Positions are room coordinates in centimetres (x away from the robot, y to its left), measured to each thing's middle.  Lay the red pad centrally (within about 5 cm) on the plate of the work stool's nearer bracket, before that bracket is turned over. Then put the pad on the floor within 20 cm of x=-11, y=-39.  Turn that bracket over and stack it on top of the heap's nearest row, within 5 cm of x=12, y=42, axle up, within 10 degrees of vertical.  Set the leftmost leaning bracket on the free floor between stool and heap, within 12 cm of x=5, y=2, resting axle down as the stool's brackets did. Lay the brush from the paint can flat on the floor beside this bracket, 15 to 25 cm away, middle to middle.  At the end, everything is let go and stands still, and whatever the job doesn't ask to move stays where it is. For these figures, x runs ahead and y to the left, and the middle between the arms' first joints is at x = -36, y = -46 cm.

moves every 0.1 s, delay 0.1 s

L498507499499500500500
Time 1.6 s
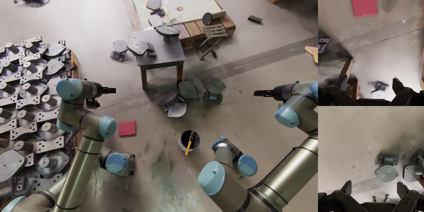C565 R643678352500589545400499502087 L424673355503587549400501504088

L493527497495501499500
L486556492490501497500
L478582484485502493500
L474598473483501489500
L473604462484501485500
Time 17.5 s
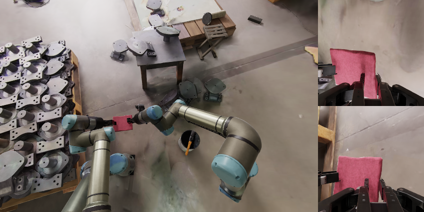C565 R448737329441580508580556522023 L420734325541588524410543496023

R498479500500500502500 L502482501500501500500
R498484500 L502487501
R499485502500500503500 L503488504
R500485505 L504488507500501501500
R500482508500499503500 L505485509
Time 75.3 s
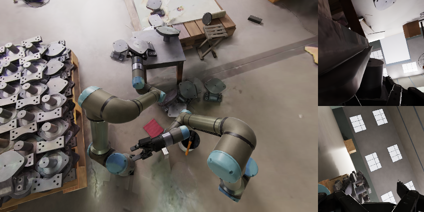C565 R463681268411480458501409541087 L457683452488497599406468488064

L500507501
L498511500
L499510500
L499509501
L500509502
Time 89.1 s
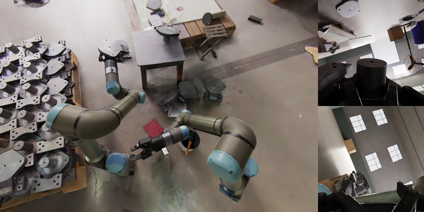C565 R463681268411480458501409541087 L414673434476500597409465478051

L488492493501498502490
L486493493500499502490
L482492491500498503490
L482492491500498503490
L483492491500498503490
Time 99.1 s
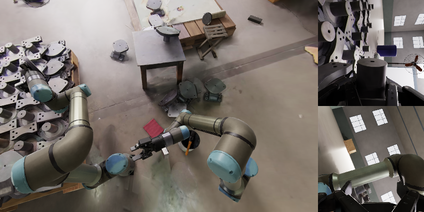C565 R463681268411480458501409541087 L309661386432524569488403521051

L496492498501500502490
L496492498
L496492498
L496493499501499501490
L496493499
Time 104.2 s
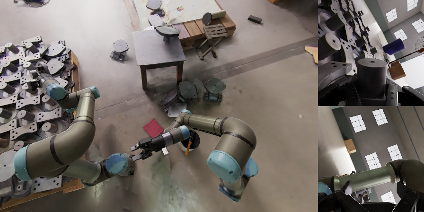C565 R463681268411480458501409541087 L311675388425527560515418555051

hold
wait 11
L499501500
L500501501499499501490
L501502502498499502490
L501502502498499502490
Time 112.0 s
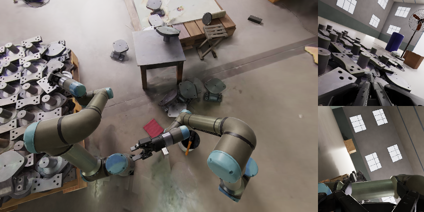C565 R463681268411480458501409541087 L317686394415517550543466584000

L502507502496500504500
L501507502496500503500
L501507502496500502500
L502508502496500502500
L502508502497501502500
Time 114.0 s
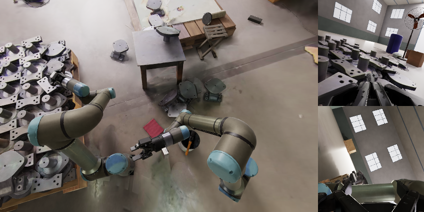C565 R463681268411480458501409541087 L318686395413511548546480587001

hold
hold
L500496500
L500492500
L501487499500500500514
L502485498500500500513
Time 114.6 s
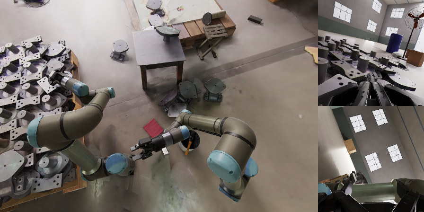C565 R463681268411480458501409541087 L318683395413511548546480587001

L503483498500500500512
L503487499
L505488499500500500535
L507489497500500500535
L510487496500500500534
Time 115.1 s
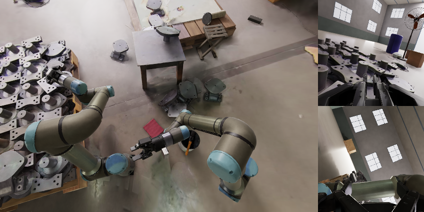C565 R463681268411480458501409541087 L319677394413511548546479587026

L510488495500500500522
L510488495500500500510
L508490495
L510492495500500500540
L511493494499500500539
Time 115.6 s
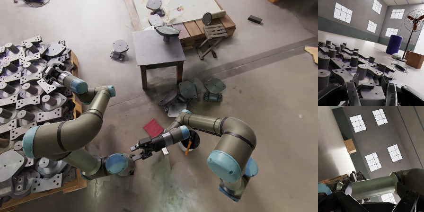C565 R463681268411480458501409541087 L323671392413511548545479587049

L513493493499501500539
L513493493499501500527
L512494494500500500515
L511494495
L509496495
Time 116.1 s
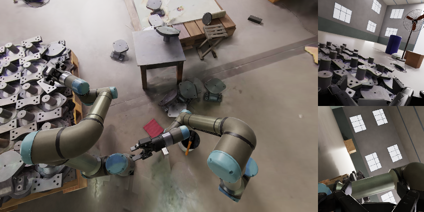C565 R463681268411480458501409541087 L328668389413511548545479587088

L509496495
L506498497
L506498497
L506500497
L507499497
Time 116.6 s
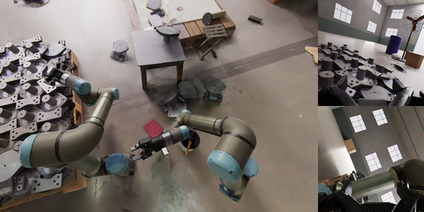C565 R463681268411480458501409541087 L331666387413511548546479587088

L507499497
L506499497
L506500497
L505500498
L505500498
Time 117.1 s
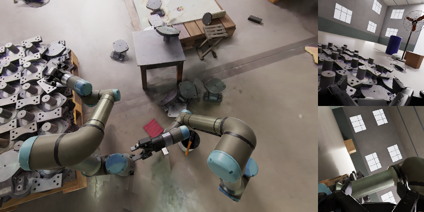C565 R463681268411480458501409541087 L334665386413511548546479587088

L504500498
L504500499
L503500499
L503500499
L503501498
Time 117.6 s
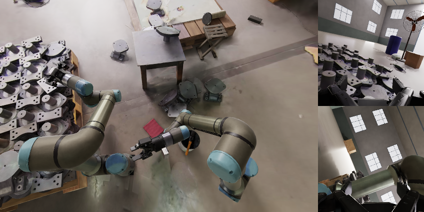C565 R463681268411480458501409541087 L335665385413511548545479587088

L503501499
L503501499
L503500499
L503500499
L503500499
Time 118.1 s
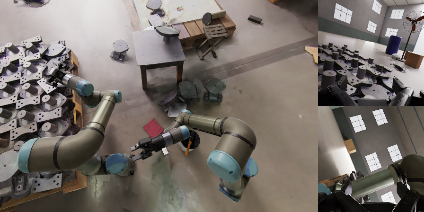C565 R463681268411480458501409541087 L336664384413511548546479587088

L503501499
L503501499
L503501499
L502500499
L502501499
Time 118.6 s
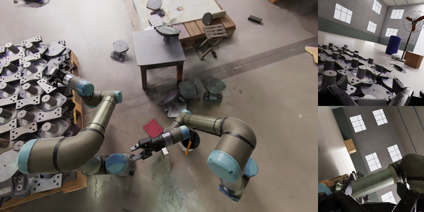C565 R463681268411480458501409541087 L337664384413511548546479587088

hold
hold
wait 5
R499501500500500499500
R498501501498499497500
R496502503495498495500
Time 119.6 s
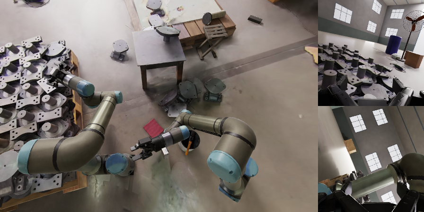C565 R463681268411481458500409541087 L337664384413511548546480587088

R495502505492497493500
R493503507490496491500
R491505509487494488500
R490505511484493485500
R490505513482492483500
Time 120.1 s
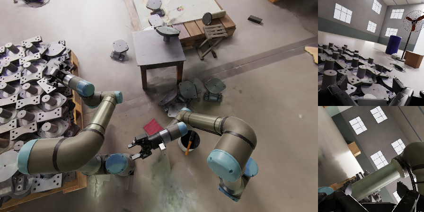C565 R460683271412488454482419555087 L337664384413511548546480587088

R491503514480492481500
R492501514477492480500
R493500515474492478500
R494497516473491478500
R496495518471490476500
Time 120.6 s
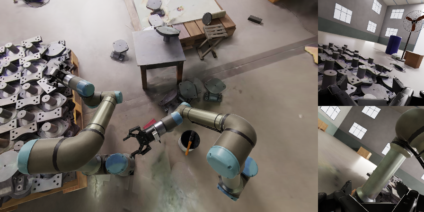C565 R456683278417499445451455575087 L337664384413511548546480587088

R497493519469490475500
R499489520467490473500
R500484522466490473500
R503479524464490473500
R505473525463490473500
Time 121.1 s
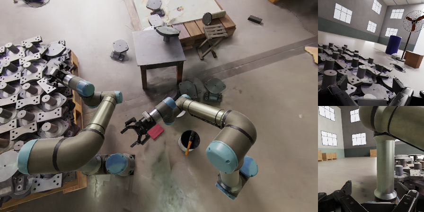C565 R455678287427500432433521572087 L337664384413511548546480587088

R506469527462489472500
R506465530462489472500
R506463534461488473500
R507459536460488474500
R508456540460488474500
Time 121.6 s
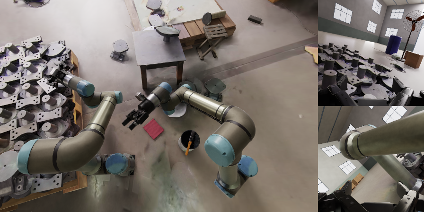C565 R458662301438486423448581527087 L337664384413511548546480587088

R508454543461487475500
R508452547461487476500
R508452549461487478500
R509453552461487480500
R509453554462486482500
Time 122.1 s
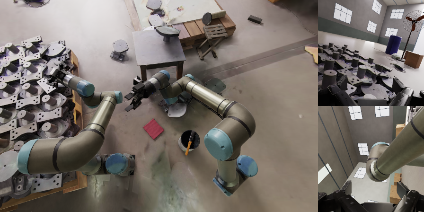C565 R461640322443462427485592464087 L337664384413511548546480587088

R509455556463486484500
R509458557464487485500
R509462557465488487500
R510465557467488489500
R511466555470488492500
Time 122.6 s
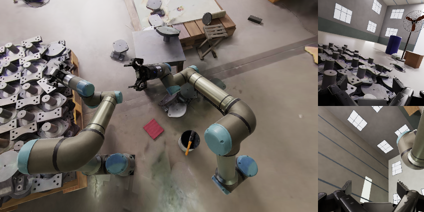C565 R465621348445438445516557420087 L337664384413511548546480587088

R510471553472489493500
R509476551473490494500
R509479547475491495500
R510483542478492497500
R509486537482493498500
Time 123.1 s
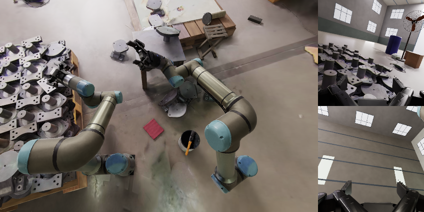C565 R469610371445424465534518408087 L337664384413511548546480587088

R507489531485494498500
R506492525488495499500
R504495519491496499500
R503496511494498500500
R501499506
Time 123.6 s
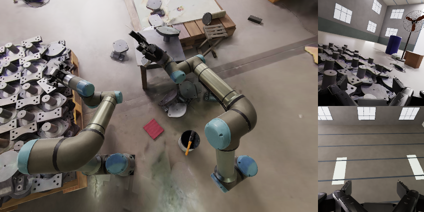C565 R471606381446420475541501409087 L337664384413511548546480587088

hold
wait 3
R500500501499499500500
R500502504495498499500
R500505510490496497500
R499509516483494496500
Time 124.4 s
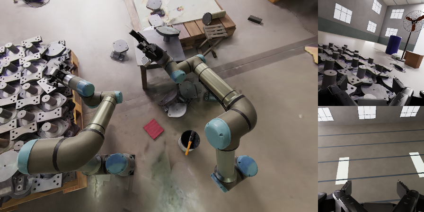C565 R471607383445419479543494410087 L337664384413511548546480587088

R499513520478492495500
R500519525472491495500
R500526527467490495500
R501534529463490496500
R503543529460490496500
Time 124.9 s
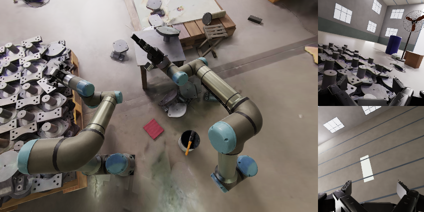C565 R470617395439421508552453429087 L337664384413511548546480587088

R506552528457490497500
R509562526454491498500
R513571521452493499500
R517580514451496499500
R523586505450498500500
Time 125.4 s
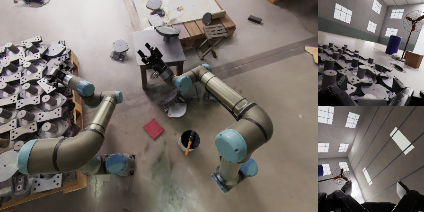C565 R475647406432446550555418486087 L337664384413511548546480587088

R528592497450501501500
R534594487451503502500
R540595478453506502500
R545592469455509501500
R549589461458511500500
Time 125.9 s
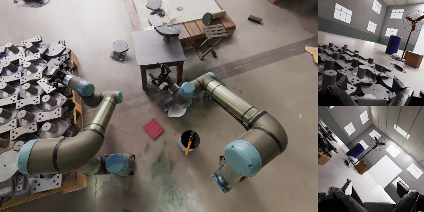C565 R491690400437498577557431545087 L337664384413511548546480587088

R551582455461512500500
R552574451464513499500
R552564450468514498500
R550555450472514497500
R546546452476513497500
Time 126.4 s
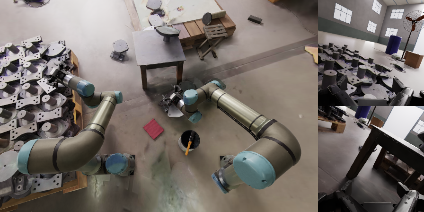C565 R516723379454544577567460562087 L337664384413511548546480587088

R540537457480511497500
R533528464485509497500
R524519473489507498500
R515511484493505499500
R506504493497502499500
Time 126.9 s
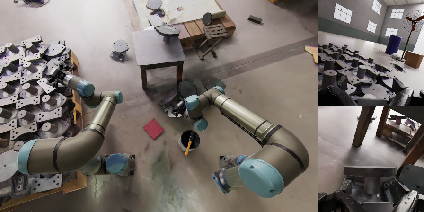C565 R530735364467563570574472560087 L337664384413511548546480587088

R502501498
hold
hold
hold
R498504504500500500489
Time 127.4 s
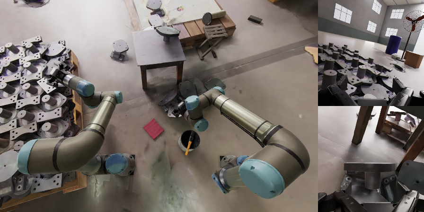C565 R531736364468564570574471560087 L337664384413511548546480587088

R497508509500500500489
R495511512500500500490
R496511513
R495511512
R496512513
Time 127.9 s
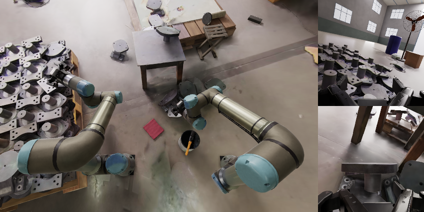C565 R529740368468564570574471560077 L337664384413511548546480587088

R496512512
R497509510
R496508509500499500493
R495509510500499500493
R495511512500500500493
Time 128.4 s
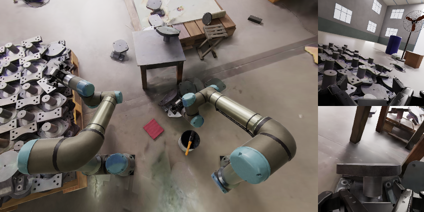C565 R527744373467564570574471561070 L337664384413511548546480587088

R495511513
R495511513
R494511513
R496508509
R496508509500500500495
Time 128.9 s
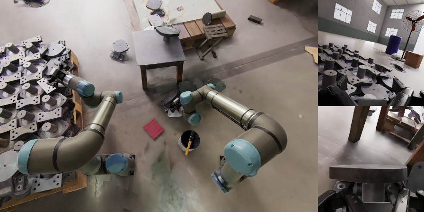C565 R525749378468564570574471560069 L337664384413511548546480587088

R496508509500500500495
R495509510500500500495
R496508509
R496507508
R497507508
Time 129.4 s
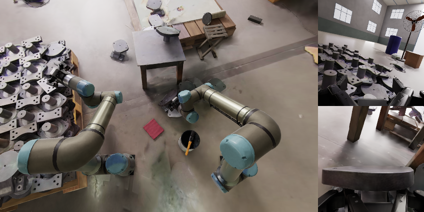C565 R523752381468564570574471560064 L337664384413511548546480587088

R497506507
R498505506
R497504506500499500493
R497504505500499500493
R497504505500500500493
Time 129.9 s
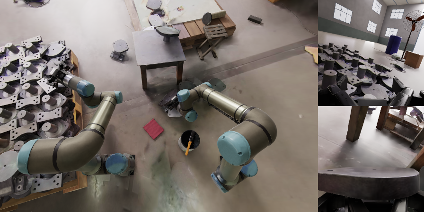C565 R522754384467564570574471561058 L337664384413511548546480587088

R498504504
R498503504
R498503504
R498502503
R498501503
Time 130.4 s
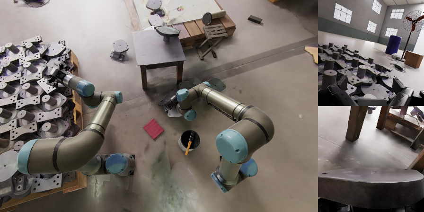C565 R521755385468564570574471561057 L337664384413511548546480587088

R498500503
R498500503
R498499503
R498498502
R497498502
R497498502
R497497503
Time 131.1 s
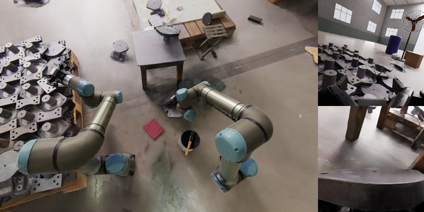C565 R521755386468564570574471561057 L337664384413511548546480587088

R497498503499500499500
R497497503
R497497503499500498500
R498498502
R497497503499500498500
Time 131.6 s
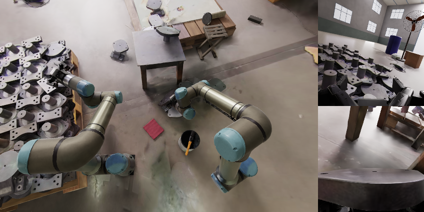C565 R520754386470566568574471561057 L337664384413511548546480587088

R497498503
R496498503499499498500
R497498503499499498500
R497498503
R498499502
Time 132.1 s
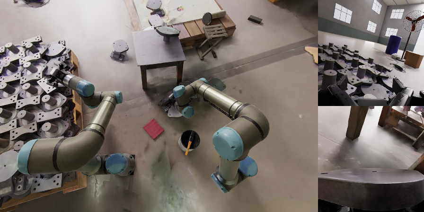C565 R519754387471569567572470562057 L337664384413511548546480587088

R498499501
R498499501
R498499501
R498499501
R498499502
R498499502
R498499501
R498499501
R498499501
R498499501
R498499501
R498499501500500501460
R498499501500500501460
R498499501500500501460
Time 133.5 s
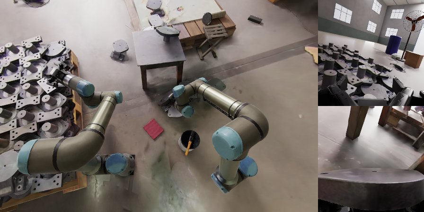C565 R519754387471569566572470562050 L337664384413511548546480587088

R499499502501500500460
R499499502501500500460
R500499502501500500460
hold
hold
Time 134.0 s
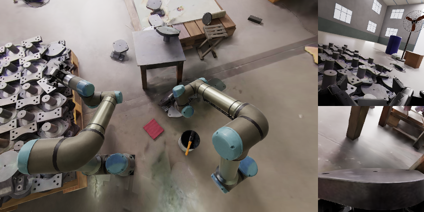C565 R519754387471569567572470562050 L337664384413511548546480587088

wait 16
R500498501
R500498501
R500497501
R500497501
R500496501
R500496501
R500495501
R500494501
R499493501
R499492501
R499492502
R499491502
R498489503
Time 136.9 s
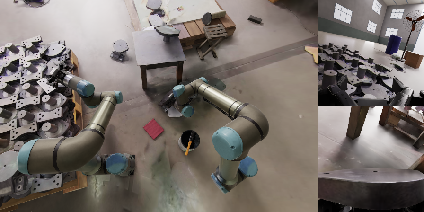C565 R519754386471569566572470562050 L337664384413511548546480587088

R498488503
R498487503
R499487502
R498486502
R498486503
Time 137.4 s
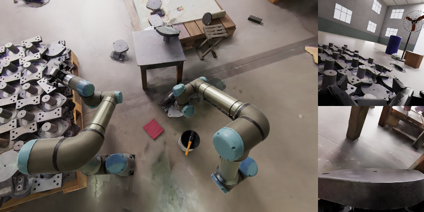C565 R519751386471569566572470562050 L337664384413511548546480587088

R498486503
R498488502
R498490502
R499492502
R499493502
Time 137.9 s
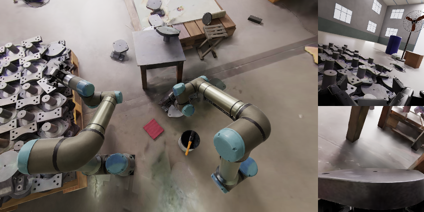C565 R519749387471569566572470562050 L337664384413511548546480587088

R498493502
R498493502
R498493502
R498493502
R498493502
R498493502
R499493502
R499493502
R499493502
R497493502
R495493502
R490493502
R486494501
R483495501
R483494501
R486494501
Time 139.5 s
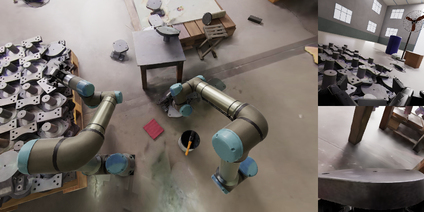C565 R514749386471569567572470562050 L337664384413511548546480587088

R486495500
R485495500501500502490
R485495501
R486495501502500502490
R484495501503500502490
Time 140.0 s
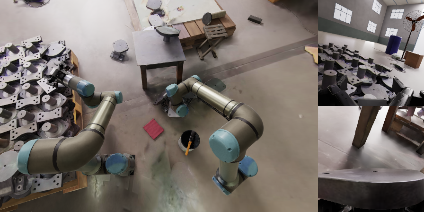C565 R509749385470569567572471562050 L337664384413511548546480587088

R485495500503499503490
R485496500503499503490
R485496500502500503490
R485496499502500503490
R484495500503500504490
